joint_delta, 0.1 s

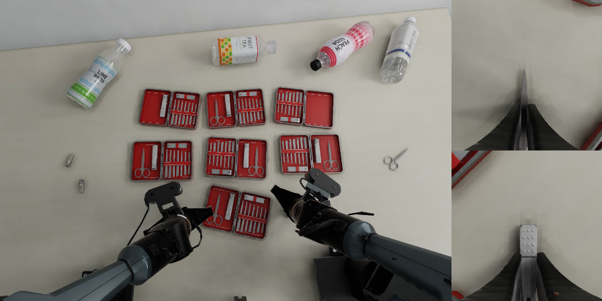R joints 48 93 -27 -19 31 110, 159 -184 15, 13 -13 -98, -71 -71 0, 13. L joints -53 101 -36 22 31 -92, 163 117 13, 19 7 -98, 24 -97 -2, 5. Camera 156 -4 702, 24 -1 -97, -9 -100 -1

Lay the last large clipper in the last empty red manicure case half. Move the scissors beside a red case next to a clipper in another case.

R456447457545583377487 L540447460452573611495
